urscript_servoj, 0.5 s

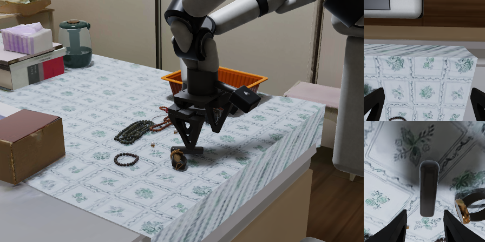R joints -59 10 -77 -77 -71 -53 -46, 399 62 54, 12 5 -99, -58 81 -3, 37. L joints -36 113 -49 -147 -53 -48 -39, 213 271 176, -2 -1 -100, -4 100 -1, 89. Camera -327 1080 616, 54 -74 -39, -81 -59 0
servoj([-1.0285, 0.1826, -1.3452, -1.3470, -1.2344, -0.9260, -0.8059]) # right
rq_move(149) # right
servoj([-0.6208, 1.9780, -0.8533, -2.5650, -0.9308, -0.8363, -0.6799]) # left
rq_move(3) # left

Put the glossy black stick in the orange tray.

servoj([-0.9537, 0.1460, -1.3586, -1.2830, -1.3378, -0.8998, -0.7559]) # right
rq_move(4) # left
